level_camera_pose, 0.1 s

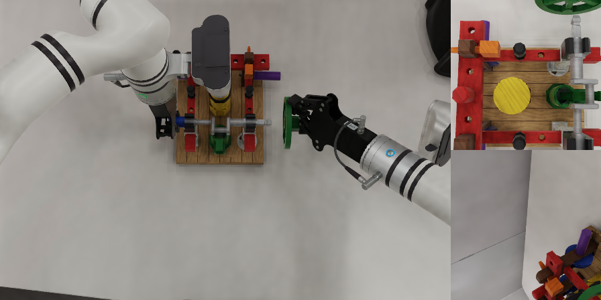R 103 876 320, -69 37 62, 1 86 -50, 8. L -79 901 304, 8 100 -2, -1 -2 -100, 16. Camera 1018, 0 96 28, 100 0 0
R526719330431537562501586450008 L480725326508600498499498400016

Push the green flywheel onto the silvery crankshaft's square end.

R522719330430536562500586450000 L480725326508600498499498400000
